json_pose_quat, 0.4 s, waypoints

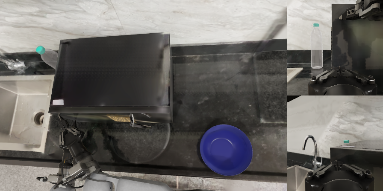R 585 249 210, 79 61 0, 61 -79 -1, 0. L 583 256 83, 100 -4 0, -4 -100 0, 0. Camera 476 -193 885, 27 18 -95, 5 -98 -17
{"right": {"position": [0.585, 0.249, 0.210], "rotation": [0.230, -0.672, -0.223, -0.668], "gripper": 0.000}, "left": {"position": [0.583, 0.256, 0.083], "rotation": [0.012, 0.707, -0.013, 0.707], "gripper": 0.000}}

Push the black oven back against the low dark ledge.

{"right": {"position": [0.597, 0.242, 0.212], "rotation": [0.216, -0.674, -0.215, -0.673]}, "left": {"position": [0.595, 0.258, 0.081], "rotation": [0.012, 0.708, -0.013, 0.706]}}
